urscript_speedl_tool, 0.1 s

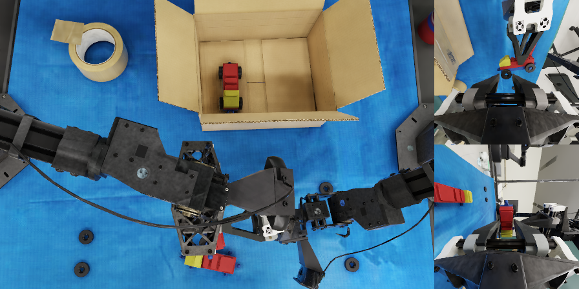R 21 651 4, -99 2 -15, -2 -100 0, 31. L -12 602 42, 1 100 0, 2 0 -100, 27. Camera 789, 2 98 21, 100 -2 0

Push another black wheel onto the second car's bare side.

speedl(in_tool([0.000, 0.000, 0.000, 0.00, 0.00, 0.00]), a=5) # right
rq_move(178) # right
speedl(in_tool([0.000, 0.000, 0.003, 0.00, 0.00, 0.00]), a=5) # left
rq_move(182) # left
